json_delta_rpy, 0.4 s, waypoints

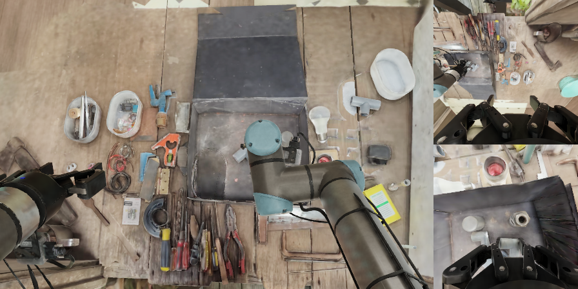R 467 -55 34, -1 -7 -100, -99 17 -1, 48. L 380 307 438, 50 1 -86, -1 100 0, 87. Camera 276 -3 1029, 24 9 -97, 3 -100 -9

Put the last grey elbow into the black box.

{"right": {"position": {"x": -12.2, "y": 7.4, "z": -10.0}, "grip": 0.38}}
